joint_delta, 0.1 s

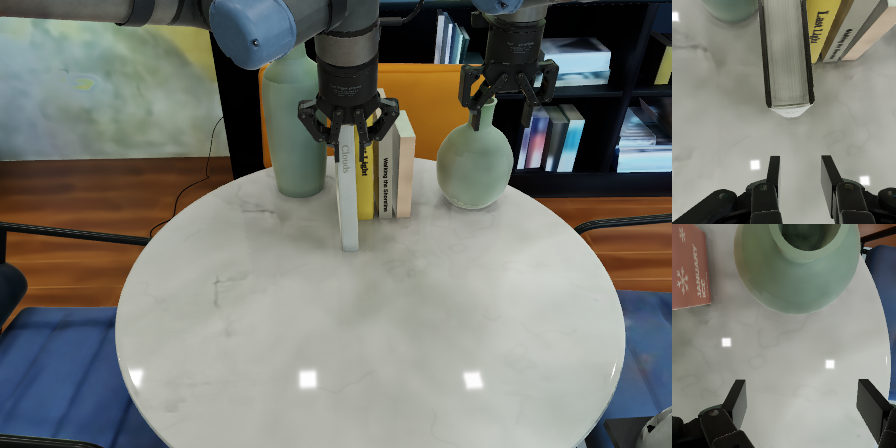R joints -60 -91 -108 -70 89 29, 485 -353 210, 3 -1 -100, 1 -100 1, 76. L joints -139 -113 -82 -63 101 -45, 397 -104 225, 27 -2 -96, -6 -100 1, 30. Camera -297 -59 616, 80 -3 -60, -5 -100 -3

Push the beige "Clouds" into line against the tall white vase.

R466424556509514470501 L443469356796668504488
